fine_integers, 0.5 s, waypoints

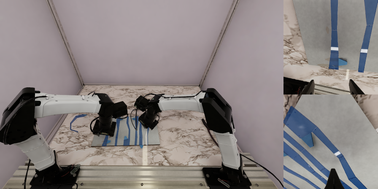R 251 -26 37, 11 17 -98, -64 -74 -20, 0. L 169 202 80, 1 22 -98, 0 -98 -22, 55. Camera -160 7 647, 77 -1 -64, 0 -100 2
25109,-2605,3737,-27621,10258,-662,0,16908,20176,8008,-29212,13,-92,5464

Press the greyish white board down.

25207,-2547,3835,-27595,10253,-715,0,16471,19221,4925,-29306,-473,120,5520
